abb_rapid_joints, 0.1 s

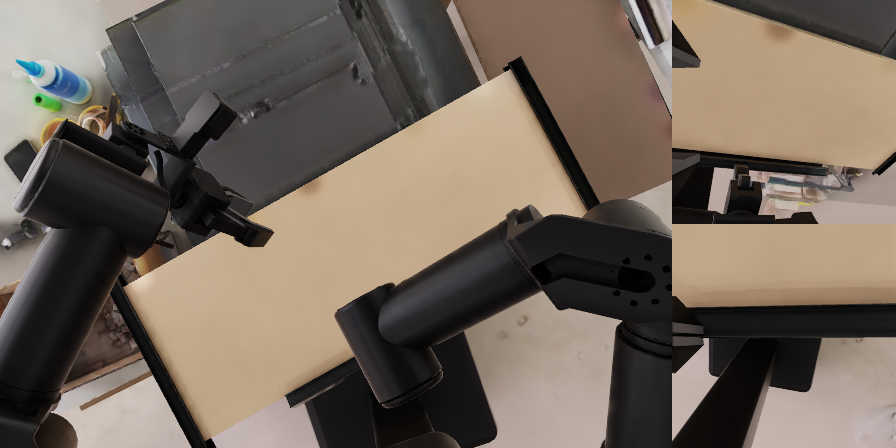R joints -108 -15 114 -125 73 -64 -8, 174 -61 55, -36 -7 -93, -92 -16 37, 3. L joints 73 155 71 -73 71 68 -77, 440 83 193, -49 -48 -73, -69 -30 66, 65. Camera 401 -39 910, 0 2 -100, -33 -94 -2
T_ROB_R: MoveAbsJ [-107.9,-15.3,114.0,-124.8,73.2,-64.4,-8.0], vmax, fine, tool0;
T_ROB_R: g_MoveTo 2.5;
T_ROB_L: MoveAbsJ [73.5,154.9,71.2,-72.9,71.0,67.6,-77.4], vmax, fine, tool0;
T_ROB_L: g_MoveTo 65.5;

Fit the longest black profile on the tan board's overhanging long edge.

T_ROB_R: MoveAbsJ [-105.7,-15.7,112.9,-124.3,73.8,-66.0,-7.1], vmax, fine, tool0;
T_ROB_R: g_MoveTo 0.0;
T_ROB_L: g_MoveTo 66.9;
